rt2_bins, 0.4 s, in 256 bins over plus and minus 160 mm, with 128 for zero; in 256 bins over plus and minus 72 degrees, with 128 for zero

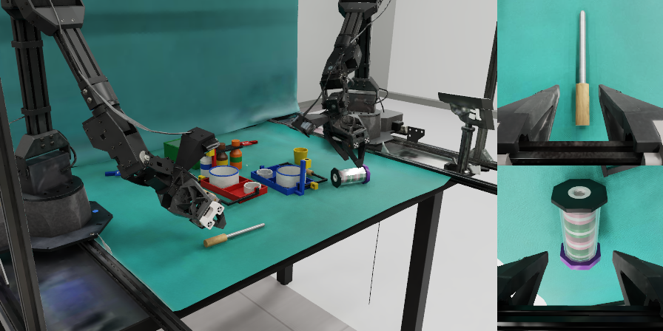R -186 -202 71, -11 -28 -95, 93 -36 0, 61. L -211 238 55, -2 -72 -69, -100 2 0, 36. Camera -876 703 463, 72 -60 -35, -64 -77 0

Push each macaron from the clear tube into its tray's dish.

0 128 127 102 128 127 128 13 127 129 103 128 128 128 115
